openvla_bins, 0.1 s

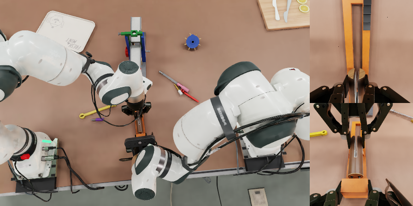R -65 160 1067, -9 -42 90, 99 -14 4, 45. L -80 60 1093, 4 52 85, 99 -13 3, 30. Camera 1088, -1 -33 -94

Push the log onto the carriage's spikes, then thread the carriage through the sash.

128 128 128 128 128 128 12 128 129 128 128 128 128 0
